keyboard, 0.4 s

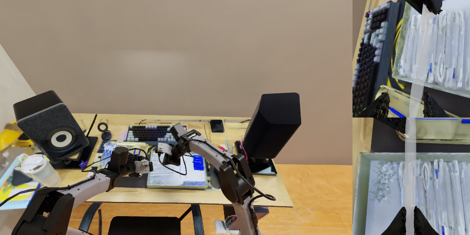R -36 783 451, -57 82 -6, 0 7 100, 9. L -135 777 453, 54 58 61, 14 66 -74, 34. Camera 886, 2 71 70, 100 -3 0

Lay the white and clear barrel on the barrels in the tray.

R> d25 f21 w27 i2 q1 x7 L> a16 f2 w30 k10 q22 l9
